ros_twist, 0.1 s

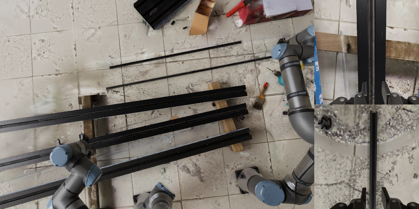R 734 -689 65, 0 0 -100, -100 3 0, 27. L 443 523 210, 0 2 -100, 100 0 0, 27. Camera 487 147 1198, 9 -2 -100, -23 -97 0

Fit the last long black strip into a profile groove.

right_twist: {linear: {x: 0.001, y: 0.004, z: -0.001}, angular: {x: 0.00, y: 0.00, z: 0.00}}
right_gripper: {position: 0.026}
left_twist: {linear: {x: 0.000, y: 0.000, z: 0.000}, angular: {x: 0.00, y: 0.00, z: 0.00}}
left_gripper: {position: 0.027}
